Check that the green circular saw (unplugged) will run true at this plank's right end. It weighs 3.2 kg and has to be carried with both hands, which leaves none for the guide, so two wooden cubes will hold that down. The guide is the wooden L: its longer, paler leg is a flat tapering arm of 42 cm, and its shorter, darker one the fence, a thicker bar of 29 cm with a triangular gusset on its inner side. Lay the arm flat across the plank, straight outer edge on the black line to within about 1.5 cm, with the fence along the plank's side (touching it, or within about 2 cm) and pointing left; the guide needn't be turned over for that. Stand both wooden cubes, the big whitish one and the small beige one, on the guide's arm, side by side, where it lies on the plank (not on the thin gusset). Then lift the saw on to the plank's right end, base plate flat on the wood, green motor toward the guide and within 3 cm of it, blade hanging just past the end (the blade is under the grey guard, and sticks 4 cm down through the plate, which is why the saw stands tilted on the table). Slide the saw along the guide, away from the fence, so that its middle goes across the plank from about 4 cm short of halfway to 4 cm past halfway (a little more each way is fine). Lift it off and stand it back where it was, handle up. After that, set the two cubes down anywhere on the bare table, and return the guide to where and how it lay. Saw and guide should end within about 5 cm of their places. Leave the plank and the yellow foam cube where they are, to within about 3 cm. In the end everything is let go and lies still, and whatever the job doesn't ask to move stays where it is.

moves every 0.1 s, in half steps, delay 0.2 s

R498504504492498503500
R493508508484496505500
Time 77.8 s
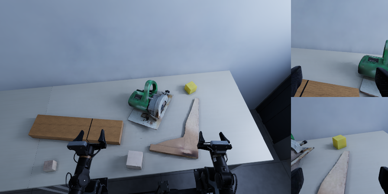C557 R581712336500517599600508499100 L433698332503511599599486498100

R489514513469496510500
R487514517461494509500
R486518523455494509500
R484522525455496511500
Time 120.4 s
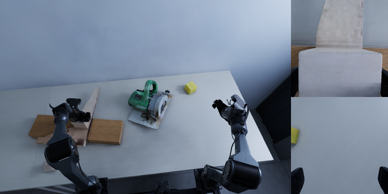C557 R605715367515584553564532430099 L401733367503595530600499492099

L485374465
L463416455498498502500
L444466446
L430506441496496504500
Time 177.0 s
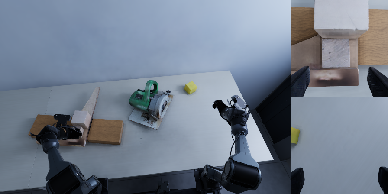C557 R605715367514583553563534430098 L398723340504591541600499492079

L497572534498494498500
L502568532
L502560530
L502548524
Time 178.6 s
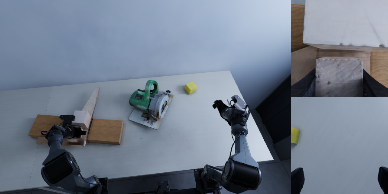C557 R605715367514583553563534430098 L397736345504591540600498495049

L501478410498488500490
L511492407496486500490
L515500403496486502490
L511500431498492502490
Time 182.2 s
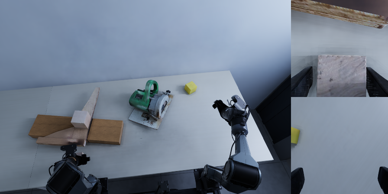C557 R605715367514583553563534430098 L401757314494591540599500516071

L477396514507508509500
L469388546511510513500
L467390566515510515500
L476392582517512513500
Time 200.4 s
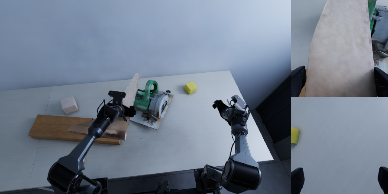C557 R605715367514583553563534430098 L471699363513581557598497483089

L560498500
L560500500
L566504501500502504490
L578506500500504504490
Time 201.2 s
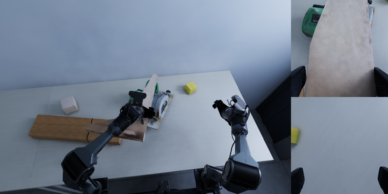C557 R605715367514583553563534430098 L495699361515582555597497478089

L560514500
L560518500502502504490
L562522501
L574524501502504504490
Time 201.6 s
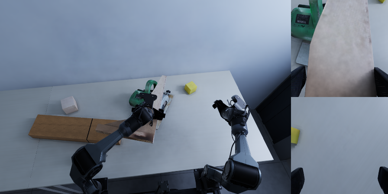C557 R605715367514583553563534430098 L507701360516582555597497477089

L558522500
L558522500
L562524503502502504490
L572526501
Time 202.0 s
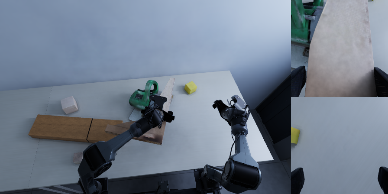C557 R605715367514583553563534430098 L518704359517582554597497474089

L556522500
L556524500504502504490
L560526500504502504490
L572528501504504504490
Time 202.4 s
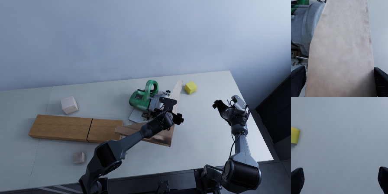C557 R605715367514583553563534430098 L530709358518582554596497473089

L556522500
L550534500
L548544502
L556554502502500504490
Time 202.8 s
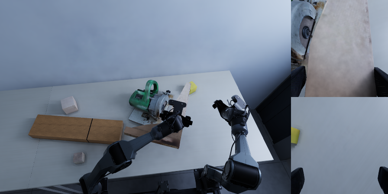C557 R605715367514583553563534430098 L541713357519582554595498470089

L542544503
L524556504
L510566507
L507578509
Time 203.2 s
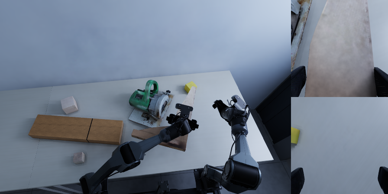C557 R605715367514583553563534430098 L549722355518583553595499469089

L507566511
L503572510
L501574508
L501576508506504500490
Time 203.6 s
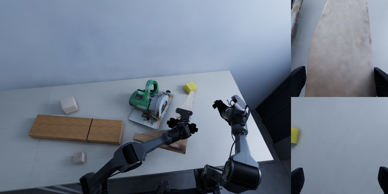C557 R605715367514583553563534430098 L550734356516583553596499471089

L501580508506504500490
L499578508
L499568508
L500548506
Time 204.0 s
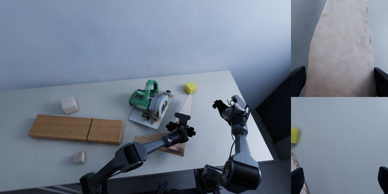C557 R605715367514583553563534430098 L549747356517582554596499471089

L500538506
L500530506
L500528506
L498526506
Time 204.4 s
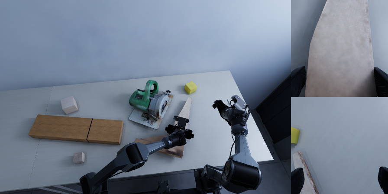C557 R605715367514583553563534430098 L550754356518582555596499471089

L498524504
L496524504
L496522504
L496522504
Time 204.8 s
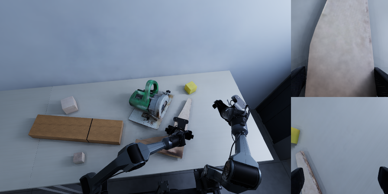C557 R605715367514583553563534430098 L550757356518582555596499471089

L496520504
L496516504502502504514
L496510504502502504511
L496506504502502504510
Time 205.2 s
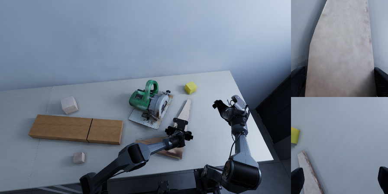C557 R605715367514583553563534430098 L550759356518582555596499471090

L494510502
L490520499
L488524499500500506500
L488522499500500506500
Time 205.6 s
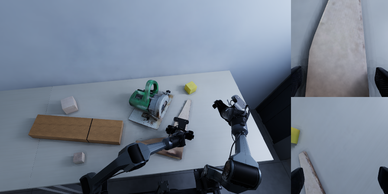C557 R605715367514583553563534430098 L551757357520581556595498470099

L488522499
L492518497
L494512498
L498508500
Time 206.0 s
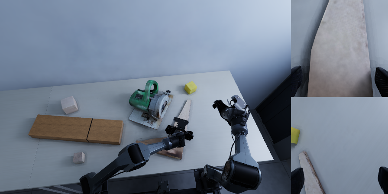C557 R605715367514583553563534430098 L550759357518581556595500469099

hold
hold
hold
hold
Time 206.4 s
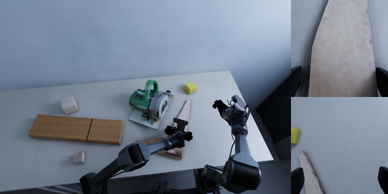C557 R605715367514583553563534430098 L549760357517581556595501469099

hold
L495474484
L488448467
L474428474498498498500
L463414489
L452416504498496498500
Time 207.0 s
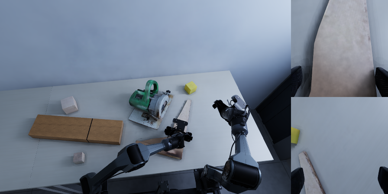C557 R605715367514583553563534430098 L549755354519581556595500468099

L455444509496494500500
R488506503496498500500 L447450518496492500500
R473514506494494500500 L440450524496492500500
R463520507492492501500 L432442527496492498500
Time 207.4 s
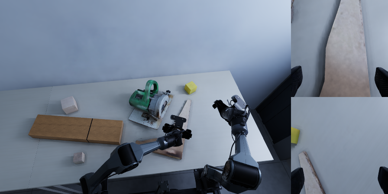C557 R605715367514583553563534430098 L544743354520580556595497470099

R472520504492492501500 L444452524496494498500
R460530501488490501500 L444452520496494498500
R446538500484486501500 L441450518496496498500
R432546501482484501500 L432442519496496496500
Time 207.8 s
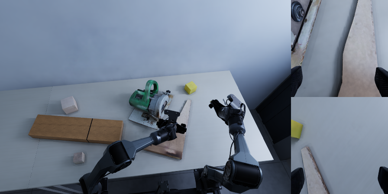C557 R600716368512584553567532433098 L535735359520581556596495473099

R448540498484488501500 L445452516496496496500
R446542494484488499500 L443452514498496496500
R440542492482486499500 L439452512498496496500
R433546489480484497500 L431448511498496494500
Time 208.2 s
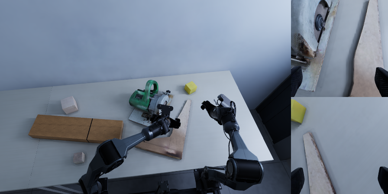C557 R590721369507587548573528438098 L526726362521581555597492476099

R449540488484488497500 L443456510498496494500
R449540484484486495500 L441456508498496494500
R443540482484484495500 L438456503498498494500
R435544479482482493500 L428450503499498492500
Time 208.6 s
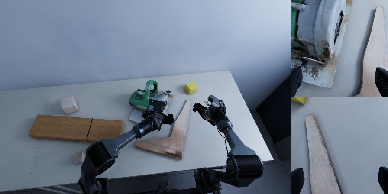C557 R580726368505590543578523442098 L517719364521580556597489478099

R451538480484488493500 L442458504500498494500
R452538476485488491500 L442460500500498494500
R448538472485486491500 L436460495503498492500
R440542467485482489500 L426456495503496492500
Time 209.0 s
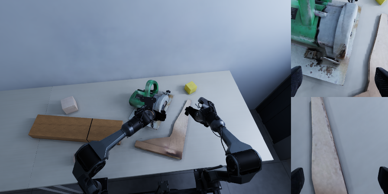C557 R570731366503592538584518449098 L506712365523579556597487480099

R456536473487486491500 L440464496501498492500
R456536469487486489500 L440466492503498492500
R453538464487484487500 L435468485503498492500
R447542458487482483500 L423466484503496492500
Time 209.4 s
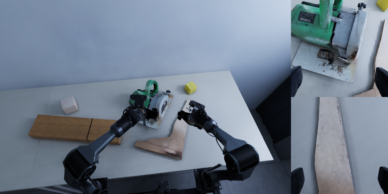C557 R560735362503594534590512457098 L496706364524578558597484481099

R460534467489486487500 L441470488502498494500
R472530470491490487500 L441472484504498494500
R478526472493490487500 L438476477504498494500
R480526472493490487500 L436478475505498492500
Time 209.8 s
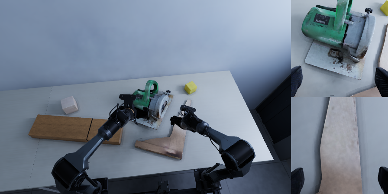C557 R551739358505595531594506466098 L485701362525576560597481483099

R484524475495492490500 L441478480505498492500
R491518481495496492500 L463482485504498494500
R501514486495500492500 L473486486
R507512490494500494500 L475490486504500496500
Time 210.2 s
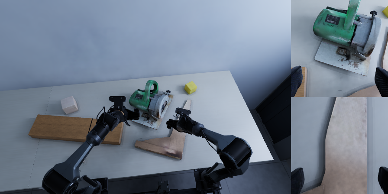C557 R547742355506595531596503472098 L475698358526574562597479485099

R509510493496502494500 L475490486
R508508495496502494500 L477492488502500496500
R508508495496502496500 L483490491502498496500
R508508495 L485492489
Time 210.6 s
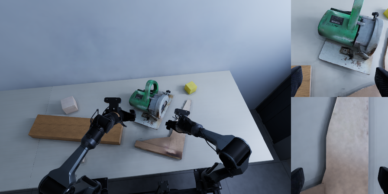C557 R547742354507595531596502472098 L471696357526573563596478485099

R506504496 L485494489502500496500
R502504496 L483494489
L487496491502500496500
L494496496
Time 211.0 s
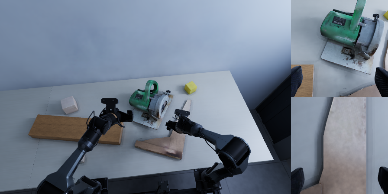C557 R547743353509595529596500472098 L468695355527572564596478485099

L498496498
L500496498
L500496498
L500496498
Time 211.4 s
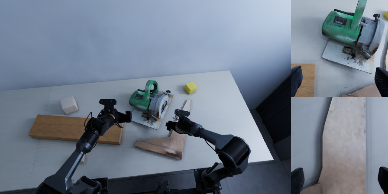C557 R548743353509595529596500472098 L467695355527572564596477485099

hold
hold
hold
hold
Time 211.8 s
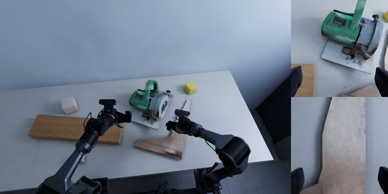C557 R548743353509595529596500472098 L468695354528571564596476485099

hold
R504520506
R507542511
R509562519
R506570527
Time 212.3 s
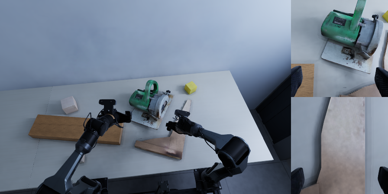C557 R548746353510596528596498472098 L468695354528571564596476485099

R504566530
R502560528
R500546522
R499534514
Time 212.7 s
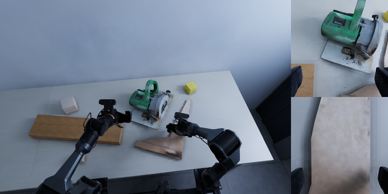C557 R550757356511596527596497472098 L468695354528571564596476485099

R497518510
R497508508
R500506504500498500460
R502504502500498500460
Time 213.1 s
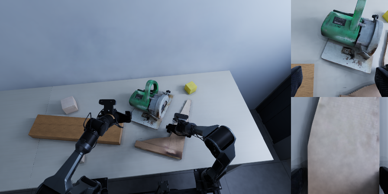C557 R550761357510595529596499471098 L468695354528571564596476485099

R502504502500500500460
R502504502500500500460
R502504502500500500460
R502474502
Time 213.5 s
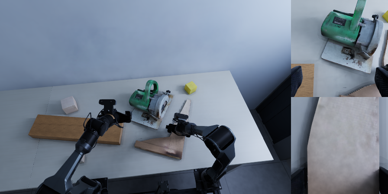C557 R550761357510595529596499471090 L468695354528571564596476485099

R502442502
R528432502500494500490
R550426506504492502490
R557432512506490504490
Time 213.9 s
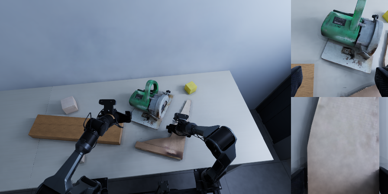C557 R552758356512596526596496473090 L468695354528571564596476485099

R565460511506488504490
R568482507506488504490
R562494507506490504490
R539492513510492507490
